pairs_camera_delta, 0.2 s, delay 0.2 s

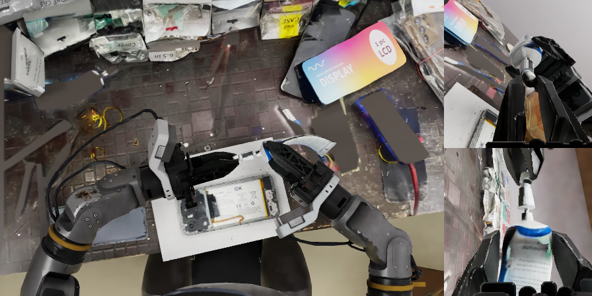R 73 4 739, -76 -63 14, 2 -24 -97, 44. L 12 20 733, 96 -27 6, 20 54 -82, 12. Camera 852, -1 -17 -99

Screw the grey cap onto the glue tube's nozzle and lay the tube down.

R: position x=+0 y=+0 z=+0 rotation rx=-0.1 ry=+0.0 rz=+0.1 grip=-44 | L: position x=+7 y=-2 z=+3 rotation rx=+2.1 ry=-0.6 rz=+0.1 grip=-12
